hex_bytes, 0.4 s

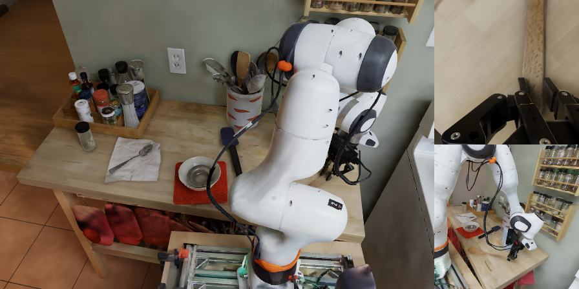R 385 947 783, -26 95 -17, -57 0 82, 24. Camera 964, 0 71 70, 100 0 0

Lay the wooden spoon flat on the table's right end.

7F38028038008008008E2
